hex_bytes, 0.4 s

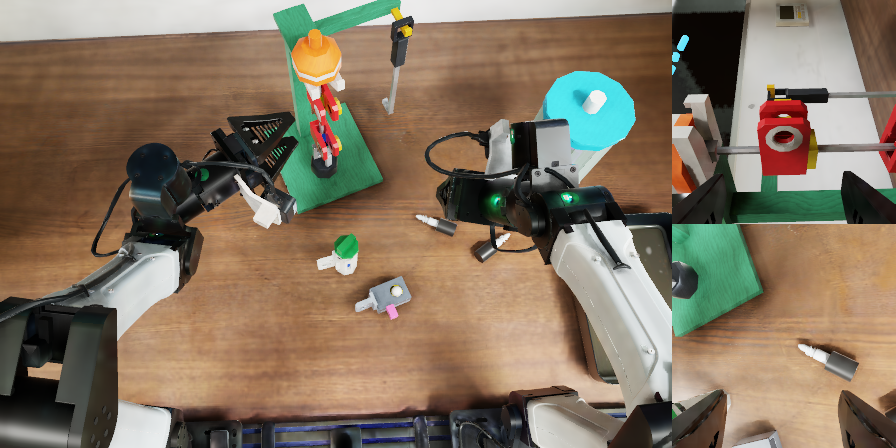R 167 732 328, -34 82 45, 93 37 3, 56. L -74 644 382, 80 1 60, -1 100 -1, 58. Camera 890, -1 93 36, 100 1 0

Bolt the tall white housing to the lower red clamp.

77290D7DF5ED73EAC36888008008008008008005F6
